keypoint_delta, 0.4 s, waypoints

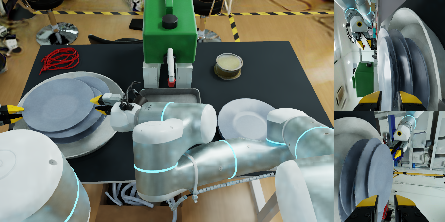R -219 690 585, -88 34 34, -32 -94 12, 24. L -484 746 593, 89 22 40, -21 97 -9, 24. Camera 845, 1 78 63, 100 -1 0

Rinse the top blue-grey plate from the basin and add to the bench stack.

R500500500499496500501504499 L509501505500505499501496500
